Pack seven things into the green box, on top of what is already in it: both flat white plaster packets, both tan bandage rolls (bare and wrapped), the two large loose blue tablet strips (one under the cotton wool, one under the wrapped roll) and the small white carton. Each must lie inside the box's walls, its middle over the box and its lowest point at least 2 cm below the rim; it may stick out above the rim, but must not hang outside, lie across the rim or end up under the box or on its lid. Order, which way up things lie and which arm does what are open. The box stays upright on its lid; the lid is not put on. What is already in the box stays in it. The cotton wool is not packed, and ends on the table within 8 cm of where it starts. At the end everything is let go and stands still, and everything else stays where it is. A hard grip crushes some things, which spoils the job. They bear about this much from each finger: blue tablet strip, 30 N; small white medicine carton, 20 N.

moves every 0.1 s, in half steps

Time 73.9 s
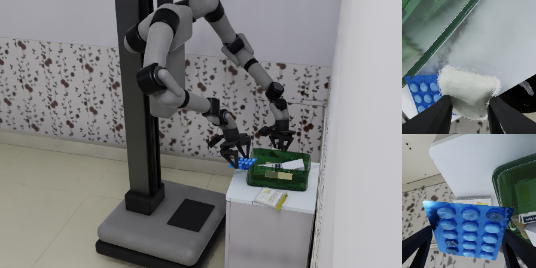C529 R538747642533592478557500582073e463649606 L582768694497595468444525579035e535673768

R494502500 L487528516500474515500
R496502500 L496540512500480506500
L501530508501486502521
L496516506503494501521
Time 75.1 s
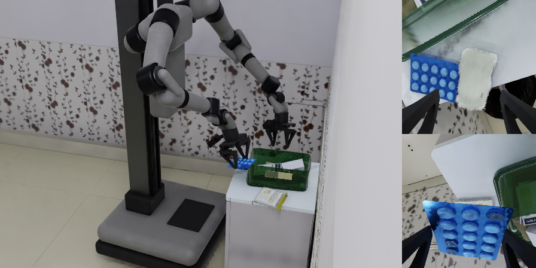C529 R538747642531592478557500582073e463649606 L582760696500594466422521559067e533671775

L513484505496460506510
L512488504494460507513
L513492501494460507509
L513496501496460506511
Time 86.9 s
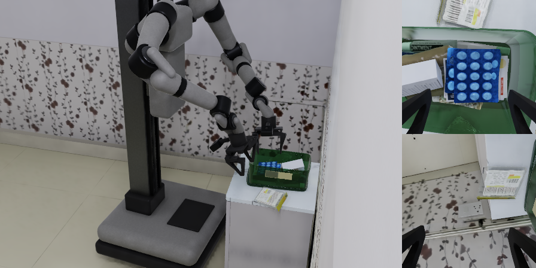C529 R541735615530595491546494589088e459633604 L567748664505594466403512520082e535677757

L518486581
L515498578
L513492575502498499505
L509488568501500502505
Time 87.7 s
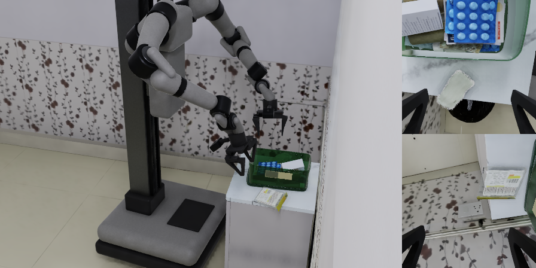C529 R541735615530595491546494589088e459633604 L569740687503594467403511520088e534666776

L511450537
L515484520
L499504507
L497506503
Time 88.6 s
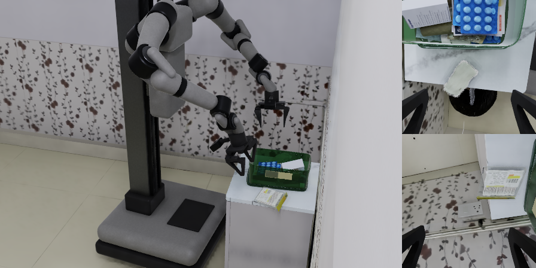C529 R541735615530595491545494589088e459633604 L572735691505594467403512520088e534661780

hold
hold
hold
hold
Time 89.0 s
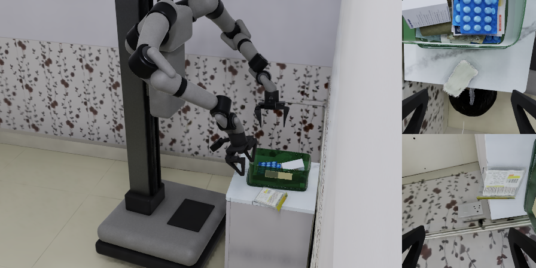C529 R541735615530595491545494589088e459633604 L572735691505594467403512520088e534661780

hold
hold
hold
hold
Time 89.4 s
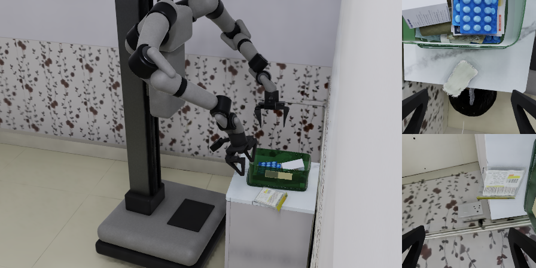C529 R541735615530595491545494589088e459633604 L572735691505594467403512520088e534662780

done
